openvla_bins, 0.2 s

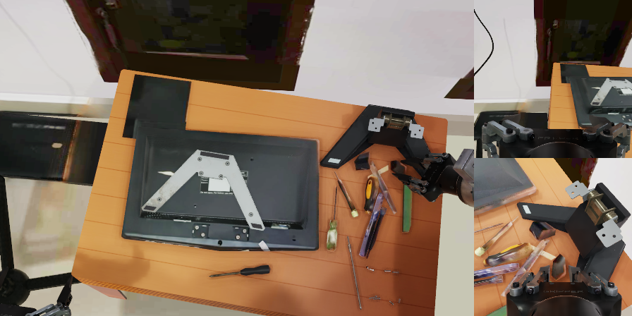R 324 21 1168, -44 -14 89, 57 -80 16, 29. L -312 179 935, 13 -59 80, 99 12 -7, 103. Camera 1135, 0 -29 -96

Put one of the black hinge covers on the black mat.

128 128 129 130 128 127 58 128 128 128 128 128 128 255
